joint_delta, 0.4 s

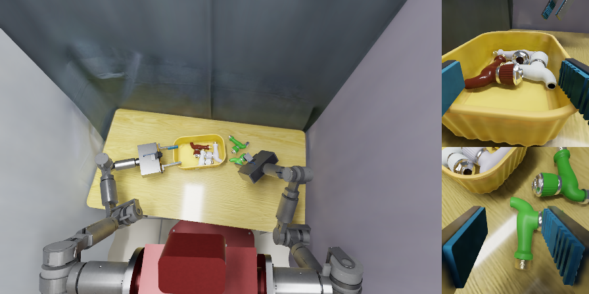R joints 129 -100 -81 -92 16 104 -39, 440 -133 100, 41 46 -79, 70 -71 -5, 42. L joints -114 -98 64 -67 -65 94 95, 472 161 73, 27 -95 -13, -96 -28 0, 74. Camera 76 -43 1124, 39 0 -92, 3 -100 1

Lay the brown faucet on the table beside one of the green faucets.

R516492481531500475502501 L502500509488516499495500
